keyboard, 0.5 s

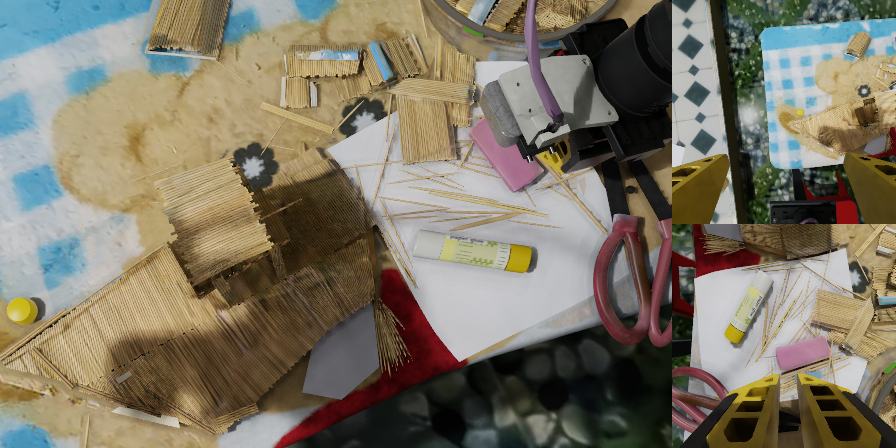R 165 678 216, -40 90 -18, -37 2 93, 13. L -291 451 28, -13 89 43, 96 0 28, 94. Camera 756, 0 98 21, 100 0 0

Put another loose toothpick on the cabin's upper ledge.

R> d23 f15 w1 e1 l1
